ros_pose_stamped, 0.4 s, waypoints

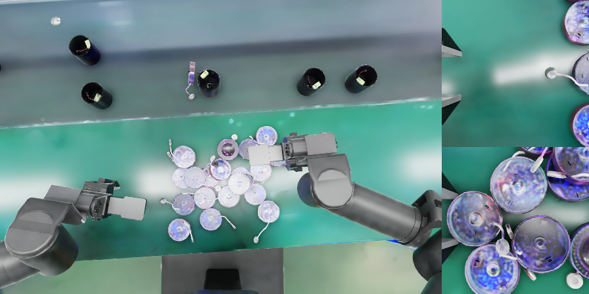R 330 -183 18, 1 0 -100, 99 12 1, 45. L 216 291 59, 0 0 -100, -99 14 0, 45. Camera 266 4 866, 10 0 -99, 0 -100 0
right_pose: {position: {x: 0.3304, y: -0.1834, z: 0.0181}, orientation: {x: 0.665, y: 0.747, z: 0.002, w: 0.002}}
right_gripper: {position: 0.0451}
left_pose: {position: {x: 0.2155, y: 0.2906, z: 0.0595}, orientation: {x: 0.654, y: -0.756, z: -0.002, w: 0.001}}
left_gripper: {position: 0.0445}

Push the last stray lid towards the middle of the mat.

right_pose: {position: {x: 0.3191, y: -0.1730, z: 0.0312}, orientation: {x: 0.652, y: 0.758, z: 0.002, w: 0.003}}
right_gripper: {position: 0.0440}
left_pose: {position: {x: 0.2155, y: 0.2905, z: 0.0595}, orientation: {x: 0.655, y: -0.756, z: -0.002, w: 0.001}}
left_gripper: {position: 0.0436}
